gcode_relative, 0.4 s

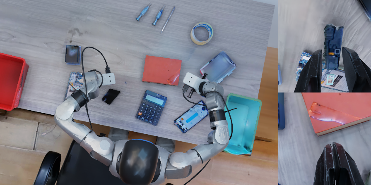R 333 -140 68, 14 56 -81, 97 -26 -1, 0. L 252 250 45, -3 2 -100, -94 -35 2, 22. Camera 177 39 1498, 5 1 -100, 20 -98 0

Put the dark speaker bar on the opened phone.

T2 G91 G1 X-51.4 Y70.3 Z0.7 A0.0 B-0.1 C-7.5 S9.2
